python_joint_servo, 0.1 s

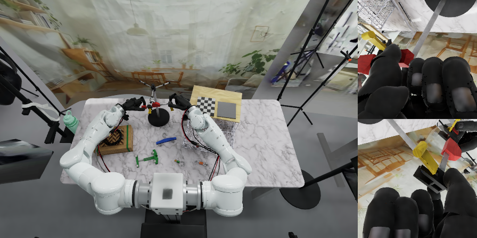R joints -55 -64 48 -89 -10 10 5, 571 28 320, 6 99 -9, -100 6 2, 16, tips 5 -129 191, 19 -145 184, 11 -119 113, 15 -111 103, 22 -114 97. L joints 37 -36 -24 -72 -6 -23 -5, 580 196 256, -5 -85 -53, 100 -6 0, 15, tips -22 144 197, -16 155 197, -11 118 119, -7 115 105, 2 117 92. Camera -141 -50 1289, 52 2 -85, 2 -100 -1
right.servo_j([-0.958, -1.120, 0.841, -1.553, -0.172, 0.168, 0.095])
right.gripper.move(0.016)
right.move_thumb(0.005, -0.129, 0.191)
right.move_index(0.019, -0.145, 0.184)
right.move_middle(0.011, -0.119, 0.113)
right.move_ring(0.015, -0.111, 0.103)
right.move_little(0.022, -0.114, 0.097)
left.servo_j([0.650, -0.620, -0.426, -1.262, -0.103, -0.403, -0.089])
left.gripper.move(0.015)
left.move_thumb(-0.022, 0.144, 0.197)
left.move_index(-0.016, 0.155, 0.197)
left.move_middle(-0.011, 0.118, 0.119)
left.move_ring(-0.007, 0.115, 0.105)
left.move_little(0.002, 0.117, 0.092)

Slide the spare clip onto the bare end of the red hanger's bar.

right.servo_j([-0.957, -1.135, 0.833, -1.541, -0.177, 0.169, 0.087])
right.gripper.move(0.000)
right.move_little(0.021, -0.115, 0.096)
left.gripper.move(0.003)
